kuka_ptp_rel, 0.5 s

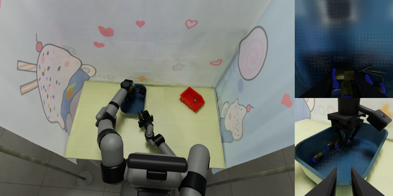R joints 21 18 -41 -116 -7 11 7, 412 104 76, 82 54 -18, 55 -84 0, 20. L joints -37 16 -31 -61 -50 9 -81, 561 189 20, -4 1 -100, -99 12 4, 29. Camera -100 34 1182, 49 2 -87, 8 -100 2

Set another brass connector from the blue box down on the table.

R: PTP_REL {A1 0.08, A2 0.20, A3 0.04, A4 -0.18, A5 0.05, A6 -0.02, A7 0.00}
R: GRIP(20.5)
L: PTP_REL {A1 -0.89, A2 2.63, A3 -1.16, A4 -5.34, A5 2.02, A6 2.46, A7 -3.18}
L: GRIP(0.0)
